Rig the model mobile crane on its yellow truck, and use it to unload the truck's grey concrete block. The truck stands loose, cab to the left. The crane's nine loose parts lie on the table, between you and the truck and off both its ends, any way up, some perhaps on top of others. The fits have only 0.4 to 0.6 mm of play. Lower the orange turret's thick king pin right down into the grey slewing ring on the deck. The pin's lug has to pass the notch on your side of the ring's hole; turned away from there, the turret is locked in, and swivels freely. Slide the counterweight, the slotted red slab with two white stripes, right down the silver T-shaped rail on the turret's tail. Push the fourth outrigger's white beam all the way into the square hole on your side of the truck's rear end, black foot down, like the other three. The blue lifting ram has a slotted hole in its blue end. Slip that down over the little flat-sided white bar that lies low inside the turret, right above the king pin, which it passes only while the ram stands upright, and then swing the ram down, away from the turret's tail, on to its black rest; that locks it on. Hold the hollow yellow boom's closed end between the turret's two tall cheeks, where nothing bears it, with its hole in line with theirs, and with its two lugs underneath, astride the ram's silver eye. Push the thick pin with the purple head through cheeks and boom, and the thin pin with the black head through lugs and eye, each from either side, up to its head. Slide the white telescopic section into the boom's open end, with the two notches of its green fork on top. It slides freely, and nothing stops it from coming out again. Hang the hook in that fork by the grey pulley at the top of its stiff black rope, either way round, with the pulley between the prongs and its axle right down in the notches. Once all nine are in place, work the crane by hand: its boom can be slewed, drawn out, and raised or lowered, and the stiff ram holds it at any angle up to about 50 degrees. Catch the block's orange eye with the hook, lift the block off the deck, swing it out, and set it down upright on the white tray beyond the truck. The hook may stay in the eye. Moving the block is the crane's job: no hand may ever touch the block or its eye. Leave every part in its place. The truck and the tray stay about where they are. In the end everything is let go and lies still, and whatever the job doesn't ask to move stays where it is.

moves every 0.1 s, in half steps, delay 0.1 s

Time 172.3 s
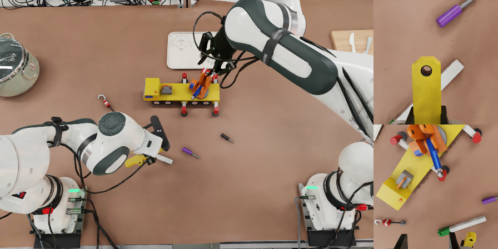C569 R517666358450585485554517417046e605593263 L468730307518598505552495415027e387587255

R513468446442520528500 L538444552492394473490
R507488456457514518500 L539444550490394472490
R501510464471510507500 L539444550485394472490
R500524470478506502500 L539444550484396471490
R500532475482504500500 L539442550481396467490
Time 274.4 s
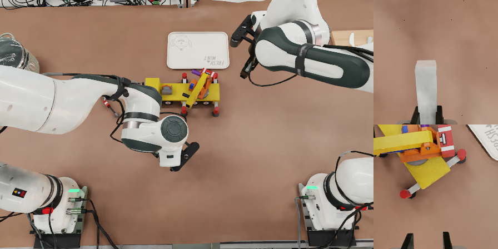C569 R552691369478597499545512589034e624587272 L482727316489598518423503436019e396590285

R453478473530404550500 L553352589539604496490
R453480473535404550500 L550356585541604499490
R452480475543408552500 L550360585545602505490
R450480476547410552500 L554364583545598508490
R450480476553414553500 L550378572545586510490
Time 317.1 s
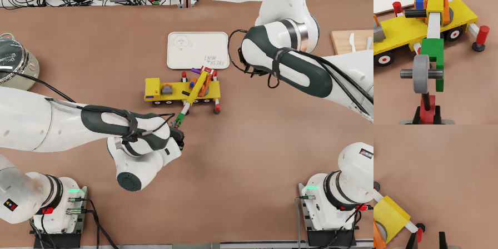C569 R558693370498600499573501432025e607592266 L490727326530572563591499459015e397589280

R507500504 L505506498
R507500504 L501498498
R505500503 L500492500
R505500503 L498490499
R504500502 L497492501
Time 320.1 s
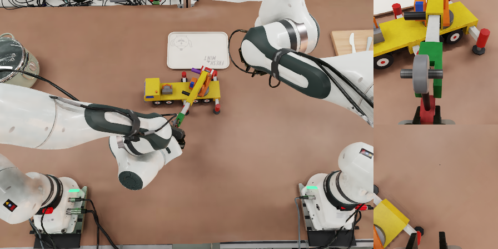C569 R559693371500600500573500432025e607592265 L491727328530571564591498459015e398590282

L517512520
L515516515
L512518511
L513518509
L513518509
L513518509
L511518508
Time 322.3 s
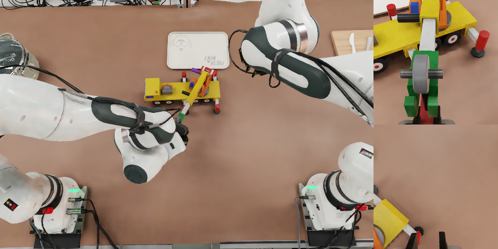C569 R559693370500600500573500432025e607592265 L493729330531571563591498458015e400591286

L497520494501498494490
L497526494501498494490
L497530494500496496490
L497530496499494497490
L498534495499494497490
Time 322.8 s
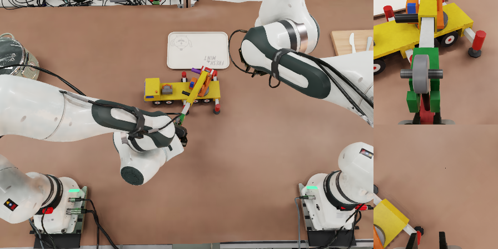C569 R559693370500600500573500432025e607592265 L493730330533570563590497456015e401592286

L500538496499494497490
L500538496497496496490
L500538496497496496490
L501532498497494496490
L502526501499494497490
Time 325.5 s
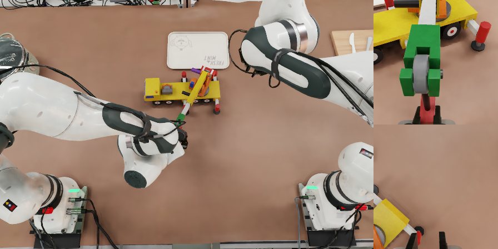C569 R559693371500600500573500432025e607592265 L493735329532570564591496459022e405594290

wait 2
L502502496
L502502496
L502502496
L502502496
L502502496
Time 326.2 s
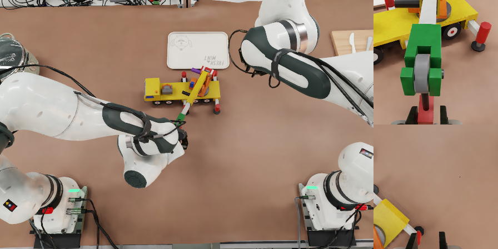C569 R559693370500600500573500432025e607592265 L493735329532570564591496459027e405594290

L502502496
R489502499500500500540 L498494492
R479506498500498500540 L496488486
R449518493497494501540 L485466472
R425526492495492502540 L477444458
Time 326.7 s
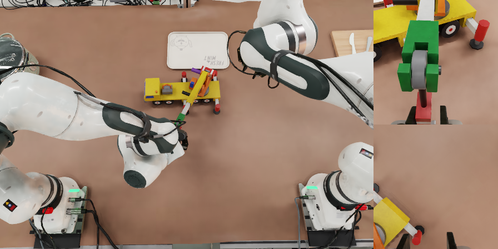C569 R557694369500600501574501433055e606592267 L494736328533571562591495458027e403593289

R396536492492488502530 L470418455
R418520502494490503517 L465424468505498503500
R402518505492488507500 L461410475509498505500
R387520504490484506500 L460424481508498506500
R366530497490482506500e413550540 L463436485506498506500
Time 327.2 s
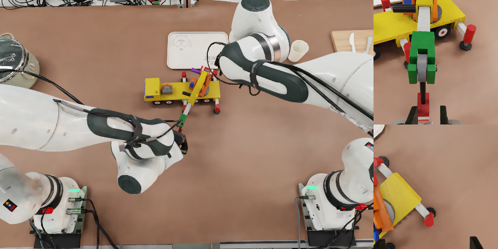C569 R538702366498600497579500439085e601595273 L493725321534571562591493458027e398590280

R354542493488480505500 L467456489506498506500
R361558494490478497500 L470472493504498505500
R381566503493478492500 L473486495503498506500
R396572508496480491500 L475492496502498508500
R427562514497484489500 L477492497502498508500
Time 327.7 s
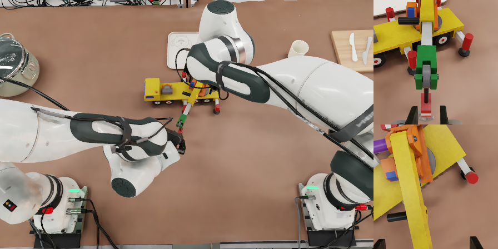C569 R509707361490599491585503448085e589602278 L492721320535570562590493458027e393587274

R454548514496488491500 L480492496503498506500
R481530515495490493500 L481490497
R499518515496494495500 L486490497
R509514514496496495500 L491490500
R511514510494496494500 L495494502
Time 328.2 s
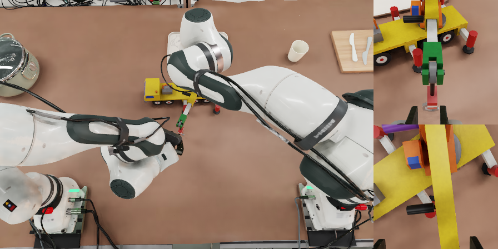C569 R502711362492599492587502451085e580610280 L489720320533570563591496458027e392587272

R511516508494496494500
R512516507494496494500
R509516509496496495500 L502504501
R505514507 L504504502
R500510504 L504504502
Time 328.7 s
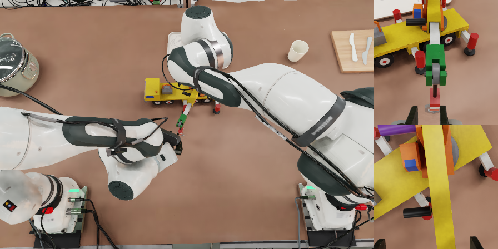C569 R504713363494599488588499452085e579611281 L489719320533570564591496458027e391587271

R497506501 L504504500
L504504500
R499496497 L504504500
R501494498 L504504500
R503496499 L504504500
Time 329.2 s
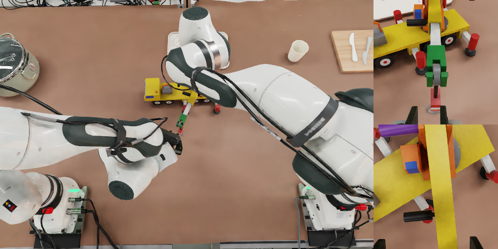C569 R503714364495599489588499453085e578612282 L489719320532569564591496458027e391587271

R504496497 L504504500
R505496498 L505504498
R505496498 L503504499
R504496497 L504504500
R504496497 L504504500
R502498496 L504504500
R502498496
R502498496
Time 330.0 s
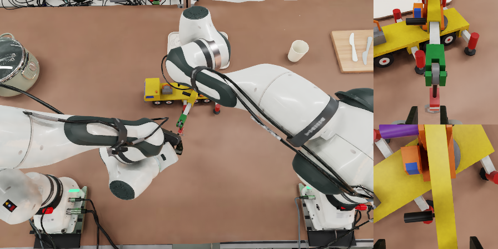C569 R503714364495599489588499453085e578612282 L489720320532570564591496459027e391587271

R502498496
R502498496
R502498496
R502498496
R502500496
R502500496
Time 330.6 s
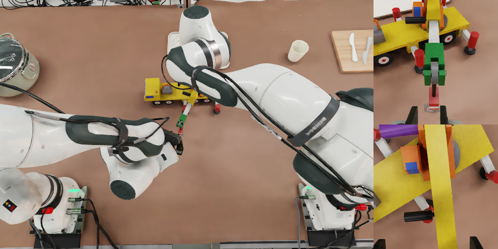C569 R503713364495599489588499453085e578612282 L489720320532570564591496459027e392587272

hold
hold
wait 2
R499514497
R498524499500496500500
R496548498
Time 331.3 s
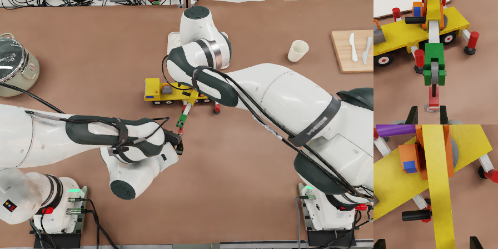C569 R504714363495599488588498453085e578612281 L489720320532570564591496459027e392587272

R493566501501494503500
R493572505501494503500
R493574512
R494562520
R492550523
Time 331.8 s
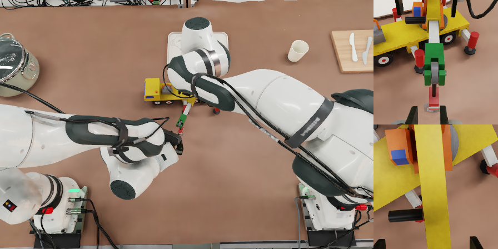C569 R504723359495599485589498455085e577613281 L489720320532570564591496459027e392587272

R492536523
R492526523
R492520523
R494518524
R494518524
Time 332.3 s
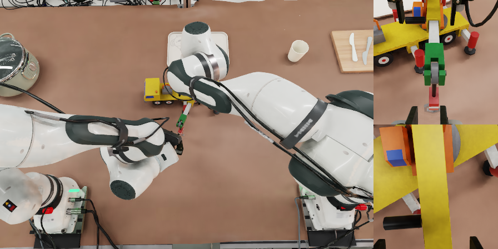C569 R503725359495599486589498455085e576615281 L489720320532570564591496459027e392587272

R493516521
R493512517
R492506511
R492500507
R495496502
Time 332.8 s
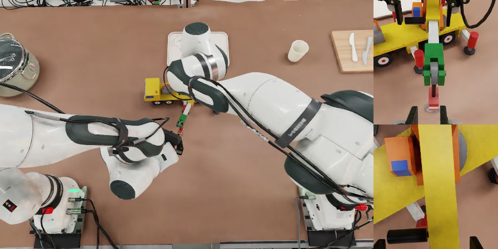C569 R503728362495599487590499456085e575616282 L489720320532570564591496458027e392587272

R498496499
R502496496
R504498497
R505498496
R505498496
R503498495
R503498495
R502498496
R502498496
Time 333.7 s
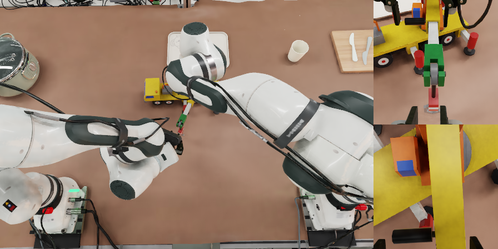C569 R502728362495599488590499456085e574617282 L489720320532570564591496458027e392587272

R501496498
R501496498
R501496498500502500466
R501496498500502500466
R501496498500502500467
R501496498500502500486
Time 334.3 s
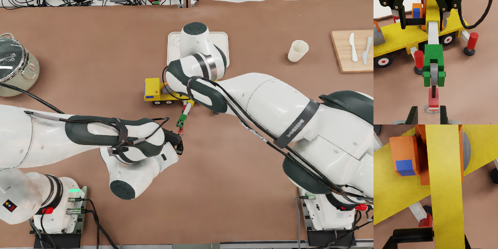C569 R502727362494599487590499456060e574617282 L489720320532570564591496458027e392587272

R504500497500502500491
R504500497501502498491
R504500497501502498491
hold
hold
hold
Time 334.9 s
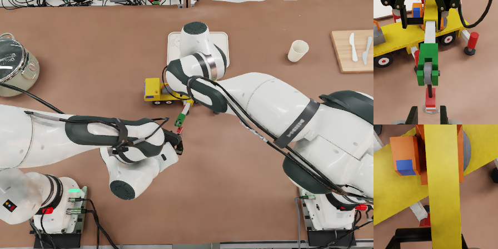C569 R502727362494599487589499455060e574617282 L489720320532570564591496458027e392587272

hold
hold
R504500497
R504500497
R504500497
R504500497
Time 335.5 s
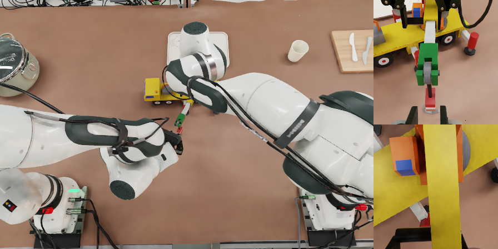C569 R502727362494599488589499455060e574617282 L489720320532570564591496458027e392587272

R504500497
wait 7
R501500498
hold
R500500500500500500523
R500500500500500500523
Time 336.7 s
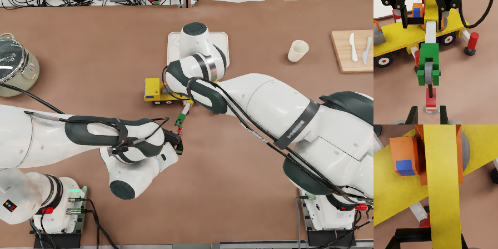C569 R502727362495599488589499455060e574617282 L489720320532570564591496458027e392587272

R500500500500500500523
R494498503501498503511
R488496510
R487496511
R488496510
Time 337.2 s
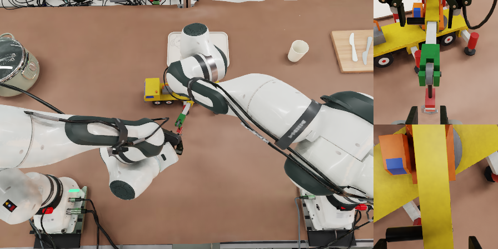C569 R504728361496599487589497454083e575616282 L489720320532570564591496458027e392587272

R490498511
R490500511
R491502509
R494502508
R496492507 L490492502
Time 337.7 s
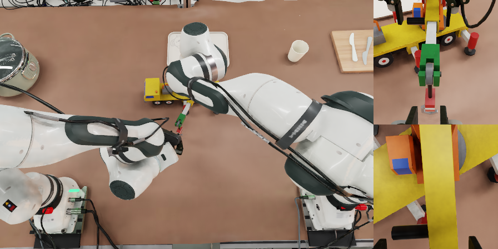C569 R503727362495599488589499455083e575616282 L489720320532570564591496458027e391587271

R498482508 L481486506503498499500
R502452510 L451466515505496498500
R505424512 L426448524508494498500
R508410502500482500463 L393424536514490496500
R509404491499462502463 L367404545518488496500
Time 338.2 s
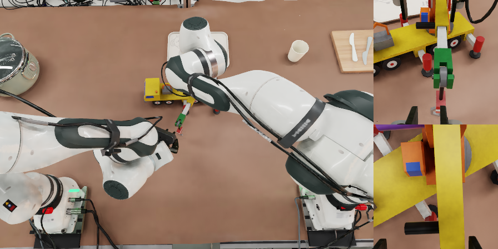C569 R502719365494599490590501457082e576614282 L482716323532568566591496459027e384587263

R507430474502436505464 L365398542521488495500
R507456465501416507482 L372400536520490497500
R506478458502404508500 L404422524515492497500
R506492454502398508500 L432442514510496498500
R506496454502396508500 L462468503
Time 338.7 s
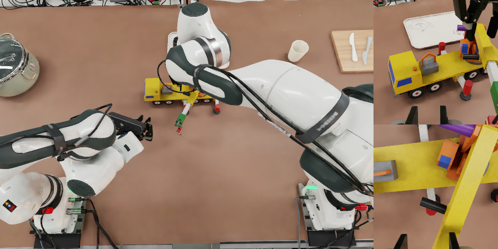C569 R501709361494599489599507509046e582609283 L461700331530558576594497465027e366590242

R506494458503396511500e539468512 L483486498
R506492463505396512500e544466514 L496498495
R506490463502396513500 L503502495
R507486461502396513500 L503502495495500504500
R507486461502396513500 L505502496
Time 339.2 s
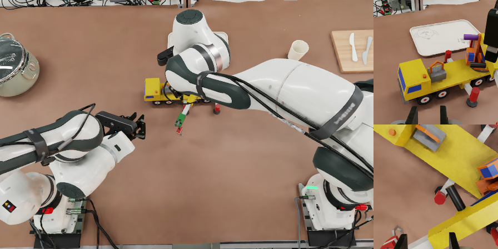C569 R499708355495599489570511571046e586605284 L459698331530557577594497465027e360592236

R506488463504396514500 L504502497
R506490463504396514500 L503502499
R508492464504396514500
R508492464505396512500
R508492464505398512500 L503504499
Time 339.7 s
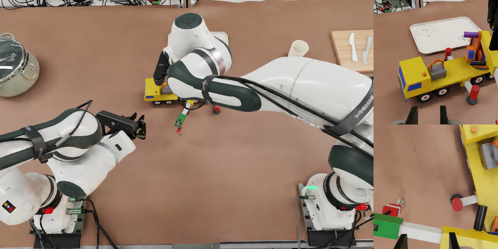C569 R498706349494599488506512599046e590602284 L459698330529558576594498465027e360592237

R508492464505398512500 L503504499
R508492464505396512500 L503504499
R510492464505396512500e537480511
R509492466505396512500e536480512
R509492466505398512500
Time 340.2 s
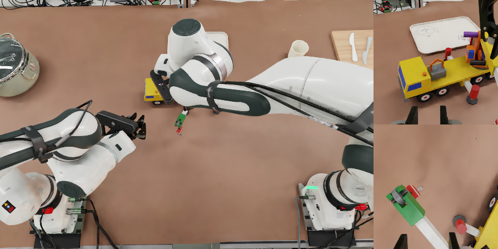C569 R497704343494599488441506580046e594600284 L459698330529558576594498465027e360592237

R509492471503410511500
R510492473504420509500 Le498496512
R511496479503442506500 Le498496512
R513500484503458504500 L504498502
R515502490502478501500 L502496505
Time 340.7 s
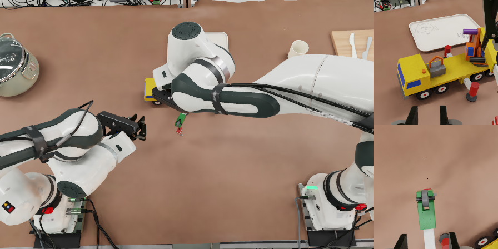C569 R496702339494599488410500543046e597598285 L459699330530559575594498465027e360592238

R514504494500488500500 L500496504
R514504496 L500496504
R514506496
R514504496
R514504496
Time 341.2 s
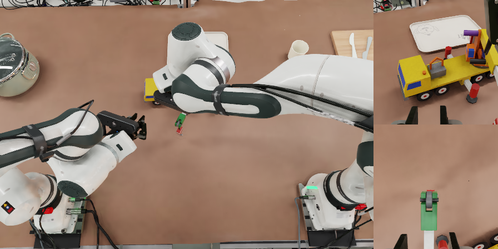C569 R497702339494599487408499538046e597598285 L459699330529559576594498465027e359592239

R511504497
R508502498
R505500498
hold
hold
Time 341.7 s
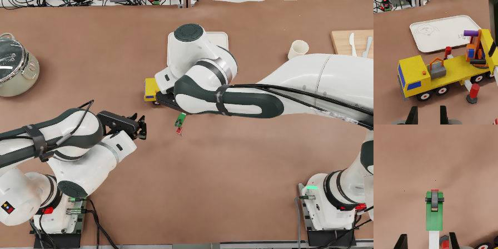C569 R498702338495599487407500538046e598597285 L459699330529559576594498465027e359592239

hold
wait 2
R495510497
R492516494501502498500
R485536485499504497500
R479554480499506497500
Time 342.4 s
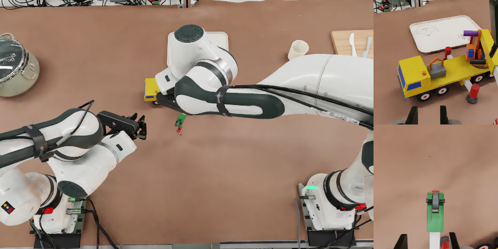C569 R498703337494599487407500537046e598597285 L459699330529559576594498465027e359592239

R477566483499506497500
R478572486499508497500
R480568491497508496500
R481558492496508498500
R480544494496508500500
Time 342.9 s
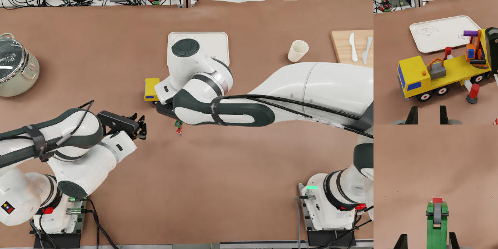C569 R497713335497599488407501537046e595599285 L459699330529558576594498465027e359592239

R480534494497508501500
R482524495497508501500
R482516495497508501500
R484512496497508501500
R484512496497508501500
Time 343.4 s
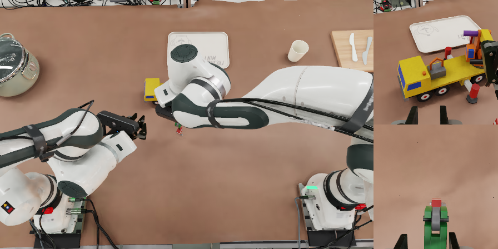C569 R497716335496599488407501537046e593600285 L459699330529558576594498465027e359592239

R484512496497508501500
R485512494496508500500
R486512497497506501460
R487508500498504499460
R488504501500502500460
R492500502500500500474
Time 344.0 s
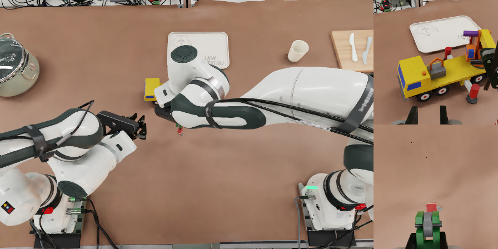C569 R496718334496599487409502541023e592601286 L459699330529558576594498465027e359592239

R495498502500498500477
R496496503500498500477
R499496502500498500477
R499496502
hold
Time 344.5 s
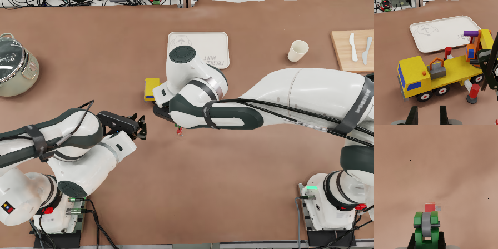C569 R495718334496599487409501541023e591602285 L459699330529558576594498465027e359592239

hold
hold
hold
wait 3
R504500505
R507502513
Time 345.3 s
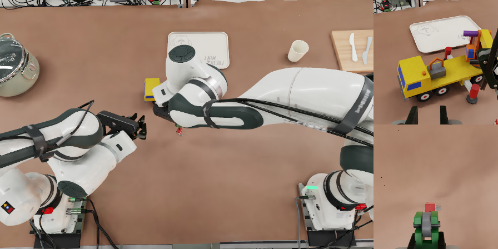C569 R495718334496599486409502541023e591602286 L459699330529558576594498465027e359592239

R509502521
R514504530
R516506538
R519508542500502500490
R518508543
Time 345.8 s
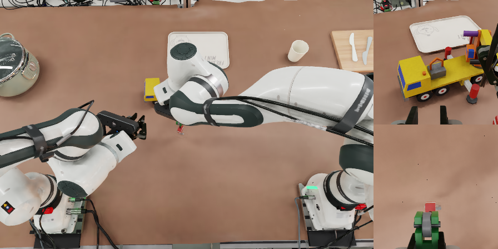C569 R496718337496599487408502540023e591602286 L459699330529558576594498465027e359592239

R519508542
R514506533
R513506527
R512506524
R512506524
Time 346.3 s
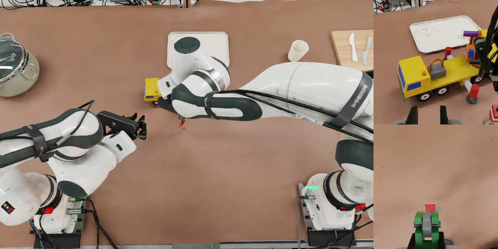C569 R498718342496599487408501540023e591602288 L459699330529558576594498465027e359592239

R511506522
R512506524
R512506524
R512506524
R510506519
